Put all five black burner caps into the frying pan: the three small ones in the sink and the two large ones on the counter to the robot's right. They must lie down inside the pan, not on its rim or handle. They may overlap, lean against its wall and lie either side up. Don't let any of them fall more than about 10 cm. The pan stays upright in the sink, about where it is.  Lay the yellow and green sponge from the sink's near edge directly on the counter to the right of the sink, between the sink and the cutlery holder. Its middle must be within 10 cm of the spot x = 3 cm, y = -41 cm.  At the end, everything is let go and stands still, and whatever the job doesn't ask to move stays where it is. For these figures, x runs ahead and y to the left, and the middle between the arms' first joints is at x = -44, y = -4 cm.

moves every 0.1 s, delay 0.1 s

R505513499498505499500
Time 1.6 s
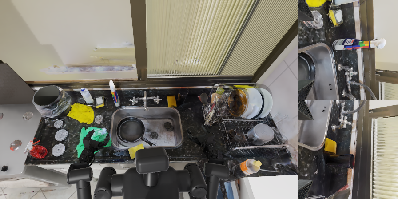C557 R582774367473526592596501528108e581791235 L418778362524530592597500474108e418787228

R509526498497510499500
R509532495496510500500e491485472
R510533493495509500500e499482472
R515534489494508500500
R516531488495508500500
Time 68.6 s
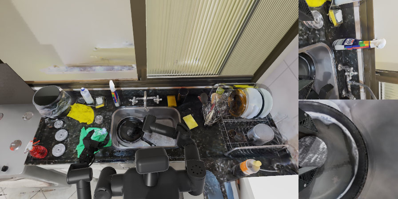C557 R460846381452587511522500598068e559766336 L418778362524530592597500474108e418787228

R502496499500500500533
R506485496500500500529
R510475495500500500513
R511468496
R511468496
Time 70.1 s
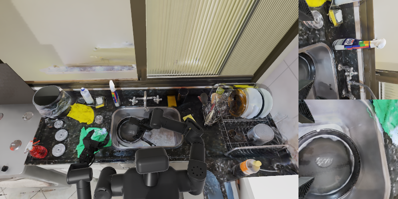C557 R471816372451587510521500598101e573757339 L418778362524530592597500474108e418787228

R502499502
R502499502
R501500501
hold
hold
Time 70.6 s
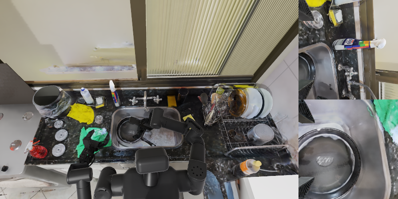C557 R472816373452587511521500598101e573756339 L418778362524530592597500474108e418787228

hold
hold
hold
hold
hold
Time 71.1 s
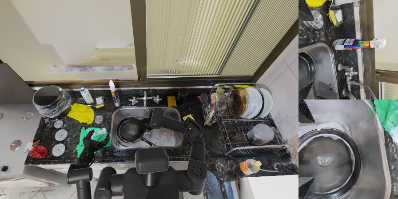C557 R472816373452587511521500598101e573756339 L418778362524530592597500474108e418787228

hold
hold
hold
hold
hold
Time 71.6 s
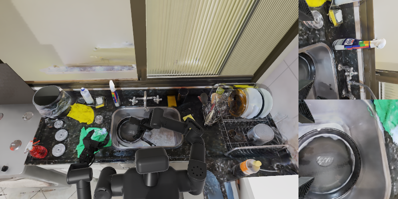C557 R472816373452587511521500598101e573756339 L418778362524530592597500474108e418787228

done
